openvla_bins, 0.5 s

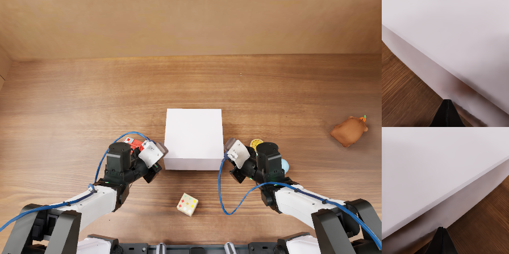R 116 95 825, -58 -27 77, 65 -73 23, 0. L -96 94 829, 58 -29 76, 66 71 -24, 0. Camera 850, -2 -42 -91

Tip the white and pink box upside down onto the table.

143 122 129 129 130 132 0 113 124 129 129 127 123 0
